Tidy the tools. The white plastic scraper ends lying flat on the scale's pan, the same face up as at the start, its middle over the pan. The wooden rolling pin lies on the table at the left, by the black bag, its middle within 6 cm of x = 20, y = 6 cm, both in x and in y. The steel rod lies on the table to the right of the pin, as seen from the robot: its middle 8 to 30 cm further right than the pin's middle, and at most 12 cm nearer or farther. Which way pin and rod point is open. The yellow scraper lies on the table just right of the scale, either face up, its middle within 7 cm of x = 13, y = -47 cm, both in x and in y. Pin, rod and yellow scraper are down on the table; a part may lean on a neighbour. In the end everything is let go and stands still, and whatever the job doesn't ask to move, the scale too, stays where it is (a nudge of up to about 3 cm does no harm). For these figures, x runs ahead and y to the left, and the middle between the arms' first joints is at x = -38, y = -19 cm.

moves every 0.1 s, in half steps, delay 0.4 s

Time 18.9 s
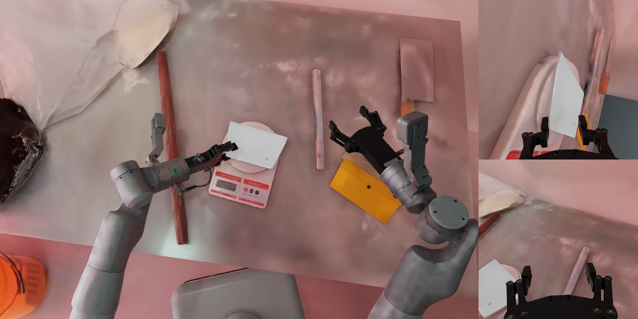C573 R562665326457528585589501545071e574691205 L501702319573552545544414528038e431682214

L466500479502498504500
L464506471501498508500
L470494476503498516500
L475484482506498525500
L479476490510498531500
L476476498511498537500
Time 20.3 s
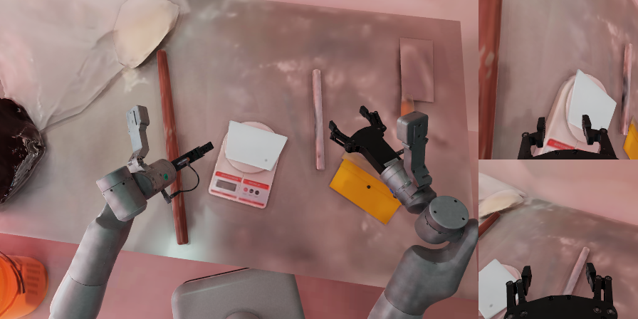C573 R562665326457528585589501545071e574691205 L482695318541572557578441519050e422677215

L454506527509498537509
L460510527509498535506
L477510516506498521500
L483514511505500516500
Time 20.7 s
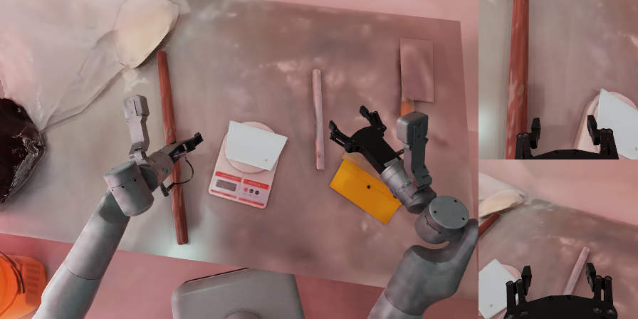C573 R562665326457528585589501545071e574691205 L471695325517575564592465516065e419672220

L479516512507498519500
L479518510505498518500
L485516509503498516500
L492508505501500510500
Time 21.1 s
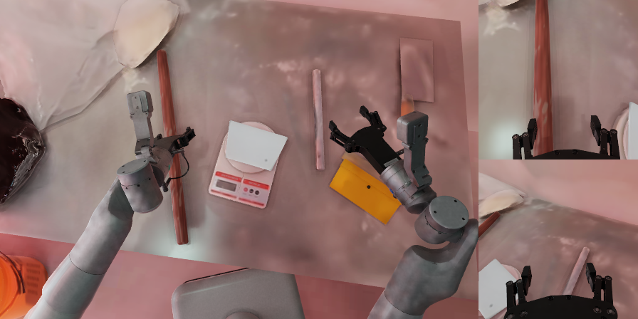C573 R562665326457528585589501545071e574691205 L465696329504573568597480516070e419670222

L494506504502500506500
L490506505503500508500
L488510505503498510500
L490510505503498510500
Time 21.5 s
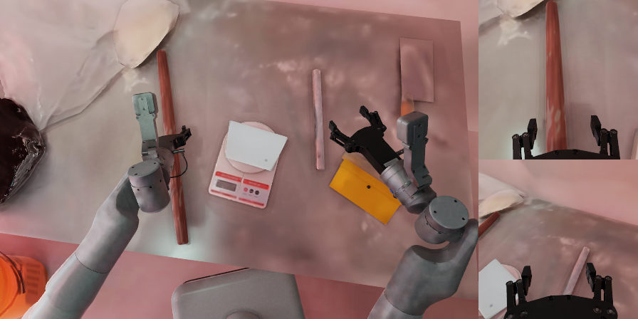C573 R562665326457528585589501545071e574691205 L462699331494571570598492516070e419669223

L490510505503498508500
L494506504
L498504502
hold
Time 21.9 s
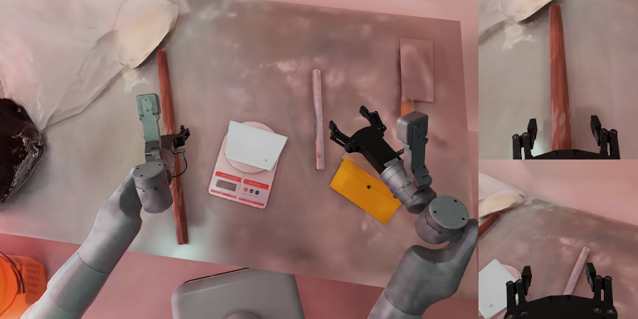C573 R562665326457528585589501545071e574691205 L460701332489569572599498516070e419669223

hold
hold
hold
L500516500
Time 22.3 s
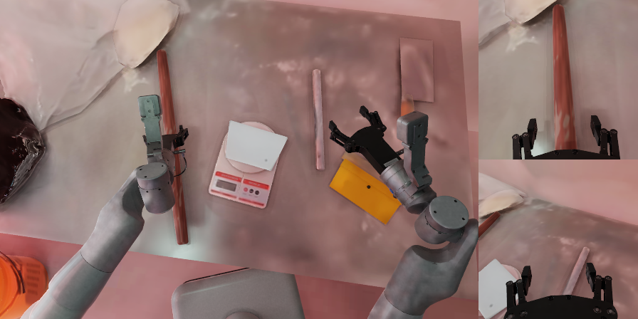C573 R562665326457528585589501545071e574691205 L459702333488568572599500517070e419669223

L500532500
L500552498
L502566494
L503560492
L503548490
L501528492496502500460
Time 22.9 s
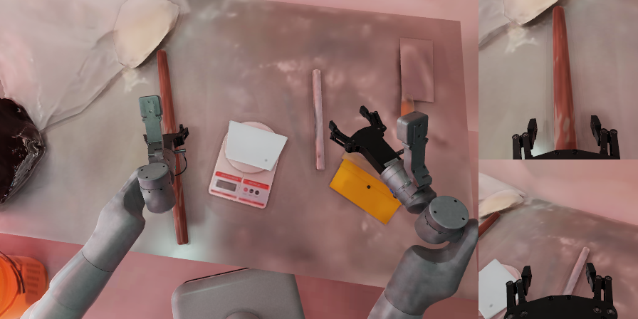C573 R562665326457528585589501545071e574691205 L459704334488567573599499517070e419669223

L503518492496502500460
L500510494498500500460e507510492
L498508494498500500461e507510492
L501512492498500500472
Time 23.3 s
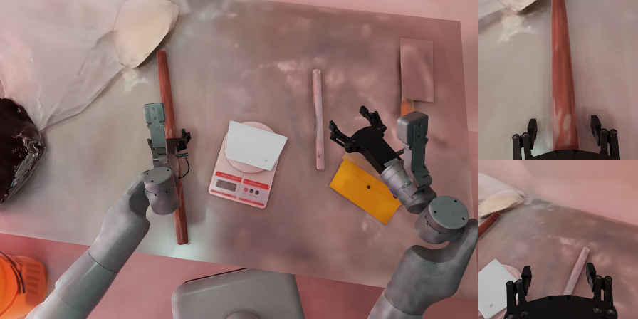C573 R562665326457528585589501545071e574691205 L459712334488567573599500517064e420671222

L501512492498500500472
L501512492498500500472
L501494492
L501478492
